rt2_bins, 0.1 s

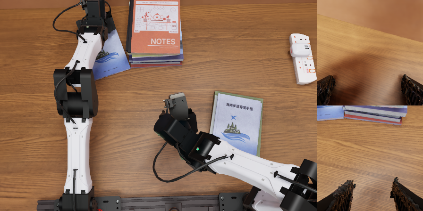R 278 -15 103, 73 16 -67, 22 -98 1, 43. L 682 264 14, 69 24 -68, 32 -95 0, 80. Camera 32 35 897, 32 -1 -95, -3 -100 0

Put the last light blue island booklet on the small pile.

0 128 128 127 128 129 129 133 125 127 119 127 132 127 27
